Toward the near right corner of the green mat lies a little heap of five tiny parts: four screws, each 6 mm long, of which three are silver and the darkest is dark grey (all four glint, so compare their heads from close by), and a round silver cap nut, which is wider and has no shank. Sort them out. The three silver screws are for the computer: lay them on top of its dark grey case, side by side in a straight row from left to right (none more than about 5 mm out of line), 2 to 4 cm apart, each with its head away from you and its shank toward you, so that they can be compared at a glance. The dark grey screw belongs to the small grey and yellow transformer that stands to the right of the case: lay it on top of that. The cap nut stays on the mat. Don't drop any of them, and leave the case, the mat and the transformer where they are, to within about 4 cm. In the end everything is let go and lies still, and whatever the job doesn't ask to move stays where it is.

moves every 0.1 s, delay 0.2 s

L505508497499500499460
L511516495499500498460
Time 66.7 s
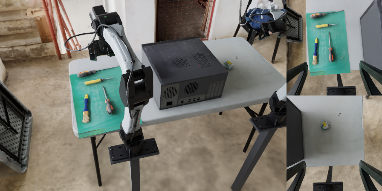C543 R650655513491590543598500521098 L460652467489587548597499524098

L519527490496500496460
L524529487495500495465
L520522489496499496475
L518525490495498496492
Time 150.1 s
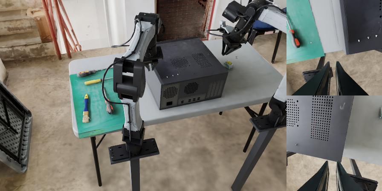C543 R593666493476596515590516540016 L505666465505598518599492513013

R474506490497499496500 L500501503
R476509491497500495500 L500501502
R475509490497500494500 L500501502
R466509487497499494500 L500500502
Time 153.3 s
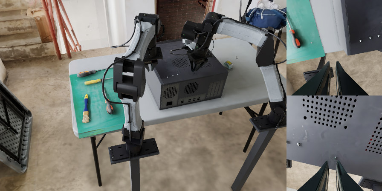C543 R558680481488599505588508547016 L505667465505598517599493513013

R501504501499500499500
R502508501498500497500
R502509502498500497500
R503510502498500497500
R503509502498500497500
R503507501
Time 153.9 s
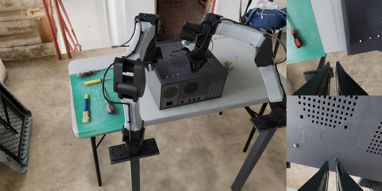C543 R558682481491599504588506547016 L505667465505598517599493513013

R503508501498500497500
R503509501498500497500
R503508500498500497500
R503506500
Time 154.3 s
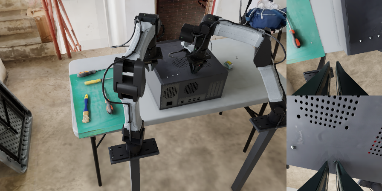C543 R558684481492600503588505547016 L505667465505598517599493513013

R504505500
R503503501
R503503501
R503503500
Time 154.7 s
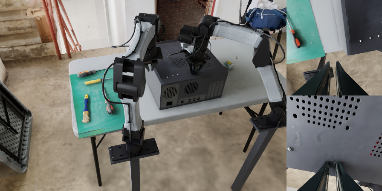C543 R558685481494600503588504547016 L505667465505598517599493513013

R503503500
R503503500
R503503500
R503503500
R502502499
R502502499
R501500499
R501499500
R501499500500499499495
R501499500500499499495
R500499500500499499495
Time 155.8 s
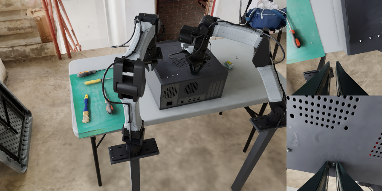C543 R558685481494600502589504546015 L505667465505598517599493513013

R499499499500499500495
R499499500500500500495
R498499500500500501495
R498499500500500501495
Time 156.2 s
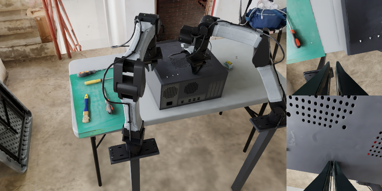C543 R559685481495600502588503547006 L505667465505598517599493513013

R498499500
R498499500
R497495500501500503507
R497492500502500505500
R497487500502500506500
R498481500503500508500
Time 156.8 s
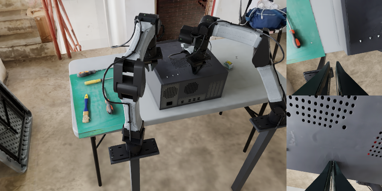C543 R559685481496600502588503547005 L505667465505598517599493513013

R499482500503500507500
R500482499502500507500
R501484499502500506500
R501485499502500505500
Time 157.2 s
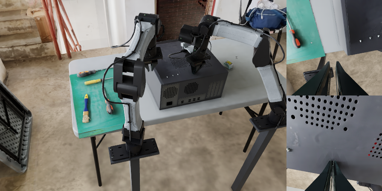C543 R558685482494600502588505547005 L505667465505598517599493513013

R502486498502500505500
R502486499502500504500
R502488499502500504500
R500492500
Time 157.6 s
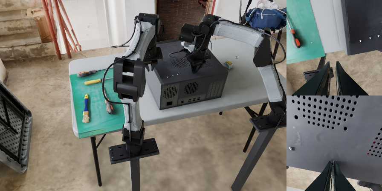C543 R559683482492600503588506547005 L505667465505598517599493513013

R499498500
R499502501
R500503501
R500503501
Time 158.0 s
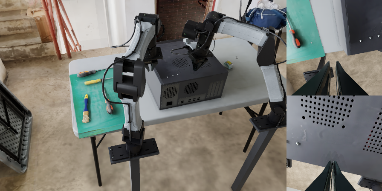C543 R559680481488599505588508547005 L505667465505598517599493513013

R500503500
hold
hold
hold
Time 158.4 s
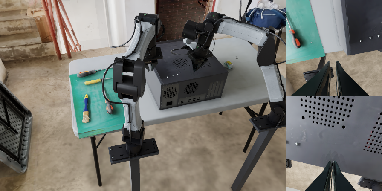C543 R559680481488599504588508547005 L505667465505598517599493513013

R506497507
R512494513
R521494522
R529494528501501499500
R528493524
R528492523501499500500
R528493525501498499500
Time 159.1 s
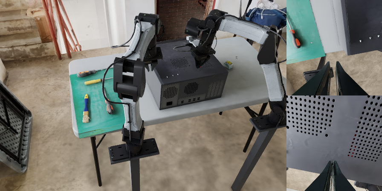C543 R565681489490599505590507544005 L505667465505598517599493513013

R531495528501498498500
R523496520
R525496520
R527495521501497499500
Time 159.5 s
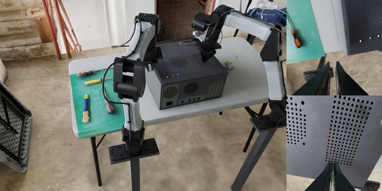C543 R573680499491599506590506542005 L505667465505598517599493513013

R531494526502497500500
R525494520
R525494521502498500500
R524495523
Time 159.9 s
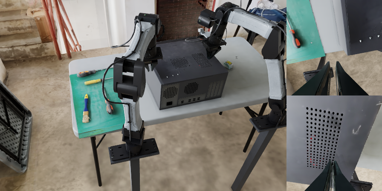C543 R582680507493600506591504542005 L505667465505598517599493513013

R527495527502498500500
R522495522
R522495523
R523495525502498500500
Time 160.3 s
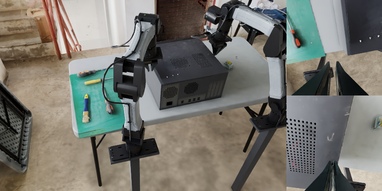C543 R591680515494600507591503541005 L505667465505598517599493513013

R525496529502498500500
R520498524
R521504525500498498500
R521510526499497497500
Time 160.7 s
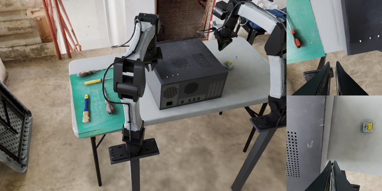C543 R599678523493599510592503540005 L505667465505598517599493513013

R525512530499497497500
R520510523499498498500
R521513523498498498500
R520517525498498498500
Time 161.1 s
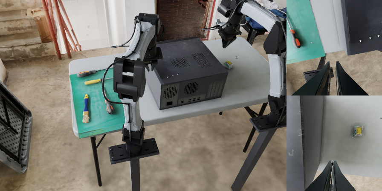C543 R607680531494599510592501540005 L505667465505598517599493513013

R521522529496498497500
R516520523497498498500
R516524521495499498500
R516527518494498497500
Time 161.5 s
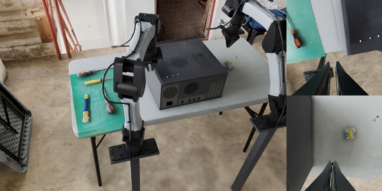C543 R614684539496600508592500539005 L505667465505598517599493513013

R517534521493499497500
R512529514494498498500
R513532512495499498500
R510531512497499499500
